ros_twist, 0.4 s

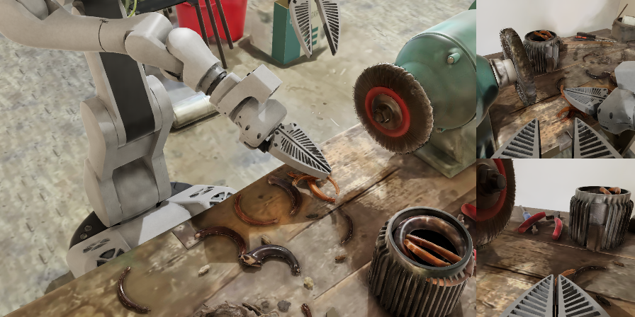R 584 57 49, 87 31 -38, 34 -94 0, 2. L 430 174 180, 74 -37 -56, -45 -89 0, 39. Base. Camera 1091 -493 770, -59 43 -69, 58 81 0

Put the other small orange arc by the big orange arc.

right_twist: {linear: {x: -0.028, y: 0.052, z: 0.001}, angular: {x: 0.00, y: 0.00, z: 0.08}}
right_gripper: {position: 0.000}
left_twist: {linear: {x: 0.000, y: 0.000, z: 0.000}, angular: {x: 0.00, y: 0.00, z: 0.00}}
left_gripper: {position: 0.040}
cmd_vel: {linear: {x: 0.000, y: 0.000}, angular: {z: 0.000}}
